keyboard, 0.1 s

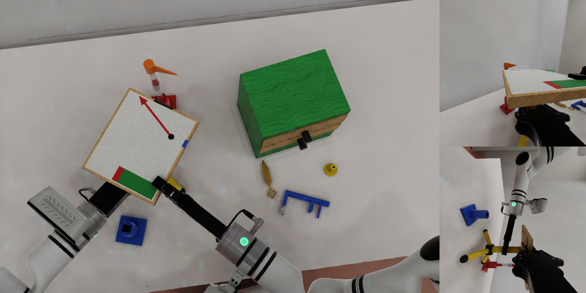R -100 749 137, -79 0 61, 0 -100 -1, 12. L -136 825 205, 59 21 78, 80 0 -61, 23. Camera 935, 0 97 26, 100 0 0

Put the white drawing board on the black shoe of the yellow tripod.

R> j1 z15 L> z17
